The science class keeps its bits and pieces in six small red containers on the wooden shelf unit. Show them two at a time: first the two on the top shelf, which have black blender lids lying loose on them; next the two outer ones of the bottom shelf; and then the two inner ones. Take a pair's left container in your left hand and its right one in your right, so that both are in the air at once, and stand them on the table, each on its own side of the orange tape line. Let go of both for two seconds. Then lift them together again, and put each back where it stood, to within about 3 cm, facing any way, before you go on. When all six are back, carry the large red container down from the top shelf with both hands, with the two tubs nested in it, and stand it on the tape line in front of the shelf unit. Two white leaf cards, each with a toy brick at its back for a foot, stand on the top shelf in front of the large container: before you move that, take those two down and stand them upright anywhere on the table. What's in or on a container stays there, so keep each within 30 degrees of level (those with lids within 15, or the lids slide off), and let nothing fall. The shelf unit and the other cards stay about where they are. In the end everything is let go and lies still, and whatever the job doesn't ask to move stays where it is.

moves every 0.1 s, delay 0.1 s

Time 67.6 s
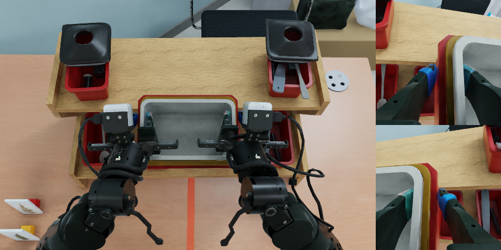C563 R523660332487539591598519506020e562679265 L479660333513539591598479495020e441681267

R500541495495501501490 L500543495495500499490
R500550501494501501490 L499551502494499499490e515518457
R499551493494500501490e483514455 L499552494494499500490e519516452
R501544484497501500490e481512449 L501546484497499500490
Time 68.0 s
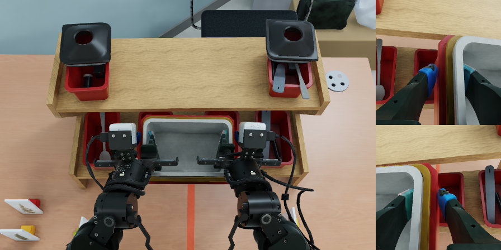C563 R523675331487543589598520505020e559685251 L479675332514543589598479495020e444686253

R501532470500501501490 L502533470500499500490
R502525461502501501490 L503526461502500500490
R502519457503501501490e495485434 L503521457503500500490e509487432
R502519458503501501490e493478437 L503521458503500500490e512480433
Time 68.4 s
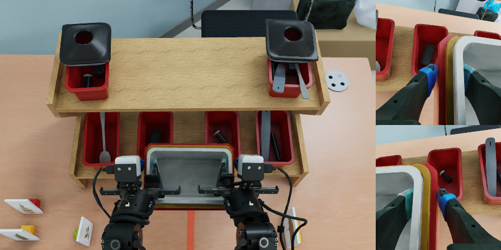C563 R524689317487542590598520505020e556684227 L480689318514541590598479495020e445685230

R502527464500501501490 L502528464499500499490
R501534469497500500490 L502536469496500500490
R501548482491500500490 L502550482491500500490
R500559493486500500490 L501561492486500501490e511503499
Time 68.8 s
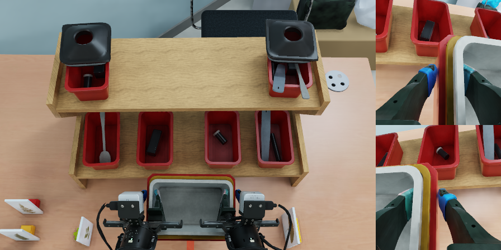C563 R525700306488543589598520504021e555678213 L481701307514543589597478495020e448680215

R500562503486500500490 L500565502485500501490e514511511
R500561509487500500490 L499563507486499501490
R499551508491500500490 L499553506491500501490
R499540505497500500490 L499542503496500500490
